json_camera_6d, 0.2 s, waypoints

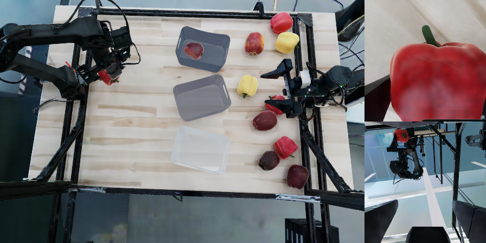R 262 -102 780, -100 3 -9, 6 95 -31, 80. L -275 -183 929, -9 29 95, -75 61 -25, 71. Camera 959, 0 -21 -98
{"right": {"position": [0.262, -0.102, 0.780], "rotation": [-0.079, 0.310, 0.947, 0.056, 0.950, -0.307], "gripper": 0.080}, "left": {"position": [-0.275, -0.183, 0.929], "rotation": [0.650, 0.743, -0.161, -0.754, 0.605, -0.255], "gripper": 0.071}}

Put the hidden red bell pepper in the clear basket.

{"right": {"position": [0.262, -0.102, 0.780], "rotation": [-0.078, 0.310, 0.948, 0.056, 0.950, -0.306], "gripper": 0.080}, "left": {"position": [-0.251, -0.164, 0.909], "rotation": [0.676, 0.722, -0.149, -0.733, 0.640, -0.230], "gripper": 0.031}}
